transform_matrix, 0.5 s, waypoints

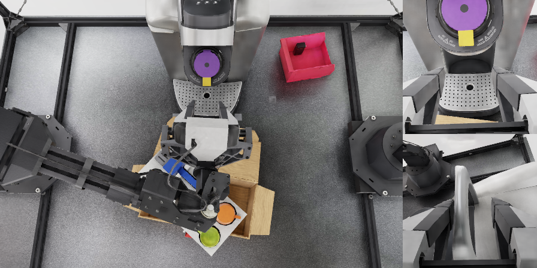R 274 -10 404, -6 94 -33, 97 -2 -25, 33. L 43 4 270, 94 -2 -35, -2 -100 -1, 43. Camera -165 1 815, 27 2 -96, 1 -100 -2
right matrix: 0.244 0.968 -0.064 0.274 0.332 -0.021 0.943 -0.010 0.911 -0.252 -0.327 0.404; gripper: 0.033
left matrix: 0.349 -0.025 0.937 0.043 -0.021 -1.000 -0.019 0.004 0.937 -0.013 -0.349 0.270; gripper: 0.043

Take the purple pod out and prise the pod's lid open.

right matrix: 0.240 0.968 -0.069 0.273 0.333 -0.016 0.943 -0.010 0.912 -0.249 -0.326 0.403
left matrix: 0.334 -0.018 0.942 0.044 0.003 -1.000 -0.020 0.004 0.942 0.009 -0.334 0.278
